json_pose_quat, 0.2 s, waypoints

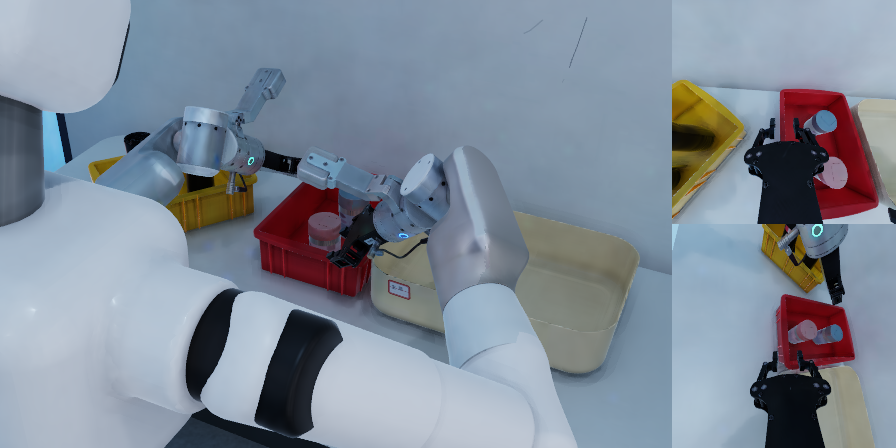R 525 -28 111, 32 67 -68, 91 -2 41, 35. L 672 135 114, 82 -7 -57, 0 -99 14, 32. Camera -394 -482 831, 74 38 -56, 45 -89 0
{"right": {"position": [0.525, -0.028, 0.111], "rotation": [0.107, -0.599, -0.693, -0.388], "gripper": 0.035}, "left": {"position": [0.672, 0.135, 0.114], "rotation": [0.060, 0.885, 0.034, 0.461], "gripper": 0.032}}

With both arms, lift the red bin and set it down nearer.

{"right": {"position": [0.527, -0.024, 0.112], "rotation": [0.104, -0.592, -0.707, -0.374]}, "left": {"position": [0.677, 0.137, 0.117], "rotation": [0.057, 0.889, 0.040, 0.453], "gripper": 0.031}}
